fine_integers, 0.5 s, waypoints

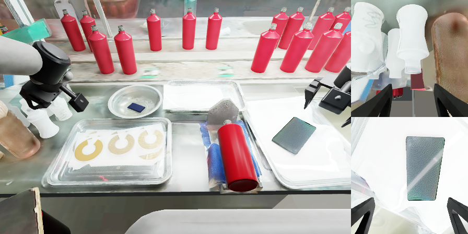R 406 -342 139, -1 0 -100, 76 65 0, 89. L 465 469 144, 7 71 -70, -100 9 0, 48. Base. Camera 66 63 467, 71 0 -70, 0 -100 -1
40618,-34180,13903,-13195,-28423,10,8881,46472,46878,14359,-16643,18231,6885,4807,0,0,0

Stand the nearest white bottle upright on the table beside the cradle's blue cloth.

40634,-34195,13884,-13201,-28427,13,9000,46469,51189,10632,-16829,18153,6992,4994,-1,0,1
